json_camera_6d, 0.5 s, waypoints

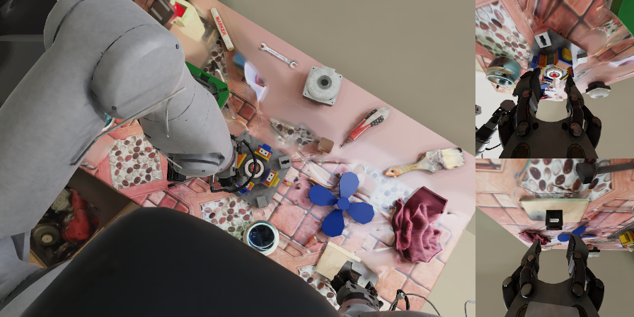R 244 249 965, 21 -21 96, -87 -49 8, 52. L -2 13 995, 26 16 95, 4 -99 16, 44. Camera 1078, 0 -15 -99
{"right": {"position": [0.244, 0.249, 0.965], "rotation": [-0.453, 0.846, 0.280, -0.867, -0.491, 0.081], "gripper": 0.052}, "left": {"position": [-0.002, 0.013, 0.995], "rotation": [-0.965, 0.006, 0.262, 0.037, -0.986, 0.160], "gripper": 0.044}}

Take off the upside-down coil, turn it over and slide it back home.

{"right": {"position": [0.244, 0.249, 0.965], "rotation": [-0.455, 0.846, 0.279, -0.867, -0.492, 0.080], "gripper": 0.053}, "left": {"position": [-0.009, -0.012, 1.013], "rotation": [-0.832, -0.443, 0.334, 0.506, -0.853, 0.131], "gripper": 0.043}}
